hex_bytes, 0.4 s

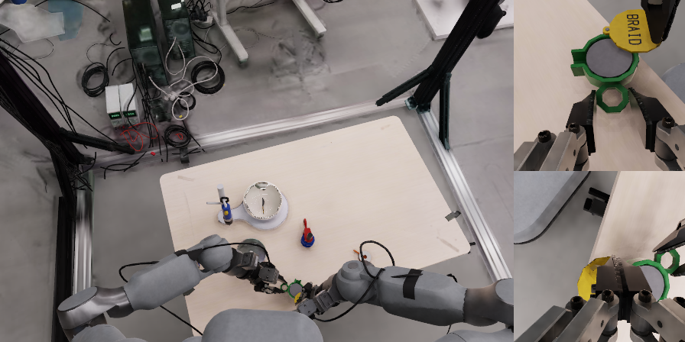R 152 1255 194, -38 93 0, -57 -24 79, 4. L 112 1273 247, 68 72 -16, -23 -1 -97, 27. Camera 1315, 2 89 46, 100 -2 0

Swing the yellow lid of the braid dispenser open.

7346FD783800800800F668017F47FF808801800FFF
